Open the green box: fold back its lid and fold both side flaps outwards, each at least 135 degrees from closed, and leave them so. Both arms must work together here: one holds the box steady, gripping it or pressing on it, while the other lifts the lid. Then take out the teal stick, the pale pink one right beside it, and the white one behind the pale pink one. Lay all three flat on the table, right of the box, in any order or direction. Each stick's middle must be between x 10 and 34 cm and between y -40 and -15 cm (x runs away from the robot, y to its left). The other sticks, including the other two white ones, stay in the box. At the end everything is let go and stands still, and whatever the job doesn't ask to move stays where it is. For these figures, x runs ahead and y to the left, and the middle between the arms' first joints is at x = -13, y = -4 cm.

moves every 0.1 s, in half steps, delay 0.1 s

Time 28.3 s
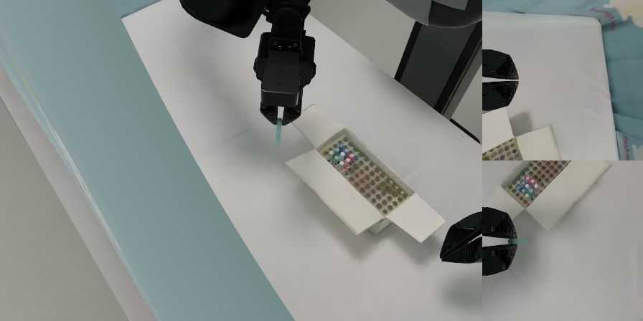C559 R514686382500600495401500514007e473595448 L578688321440576477465500594000e657650401

R373492521495504504500
R372492525
R375490525496504502500
R376502523494504501500
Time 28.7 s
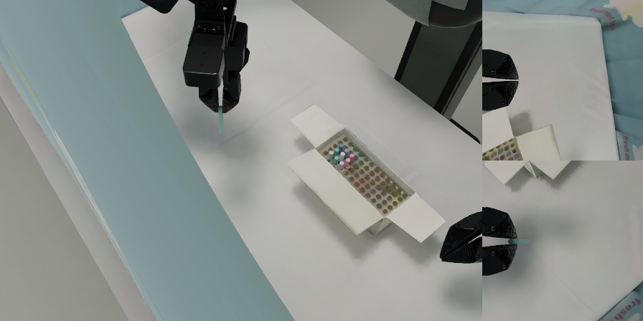C559 R489685387498600492401499514007e470593459 L578688321440576477465500594000e657650401

R380514524494504501500
R424560517
R467600507
R501602508
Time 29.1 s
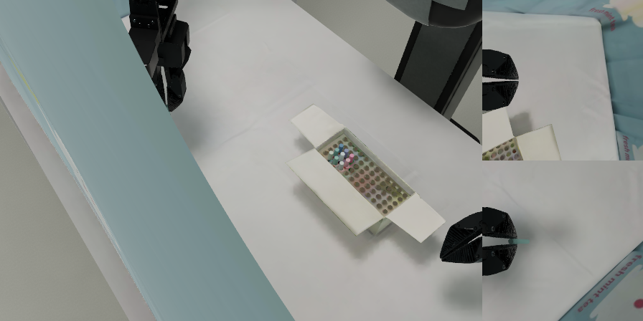C559 R472695390497599489401499515007e470596465 L578688321440576477465500594000e657650401

R502580507
R502556507e508538499
R503544512e508532503
R506528528
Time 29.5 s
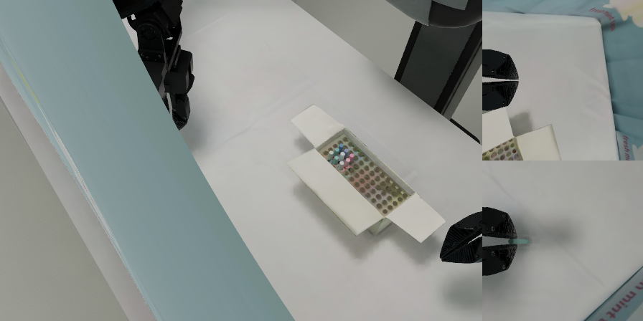C559 R474708392498599490401499515007e471604465 L578688321440576477465500594000e657650401

R503516542
R506530560
R509542567
R507556563
